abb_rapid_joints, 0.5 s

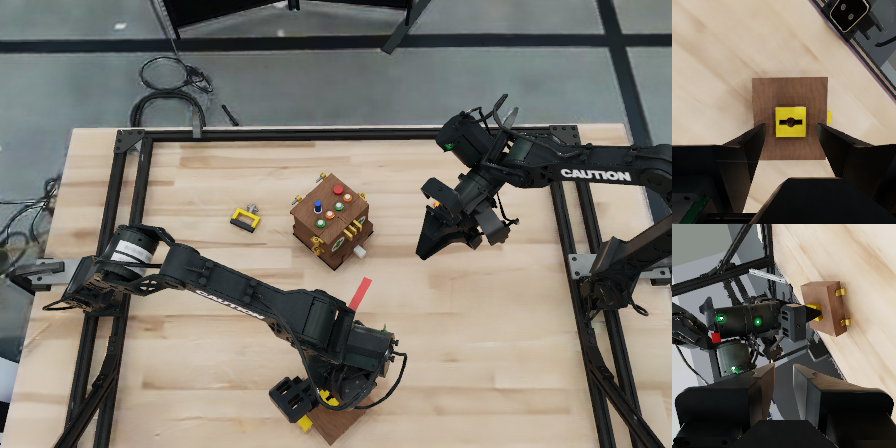R joints -33 86 49 -19 -69 -127, 23 -115 196, -69 66 -29, 0 -41 -91, 14. L joints -16 124 99 -56 14 31, -173 40 72, -29 -6 -96, -65 75 15, 59. Camera -309 19 1022, 42 1 -91, -1 -100 -1
T_ROB_R: MoveAbsJ [-32.6,86.0,48.7,-19.2,-69.4,-127.1], vmax, fine, tool0;
T_ROB_R: g_MoveTo 14.4;
T_ROB_L: MoveAbsJ [-16.2,124.5,98.7,-55.7,14.3,30.7], vmax, fine, tool0;
T_ROB_L: g_MoveTo 59.1;

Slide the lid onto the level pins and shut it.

T_ROB_L: MoveAbsJ [-16.5,125.3,97.7,-53.7,14.2,29.9], vmax, fine, tool0;
T_ROB_L: g_MoveTo 19.3;
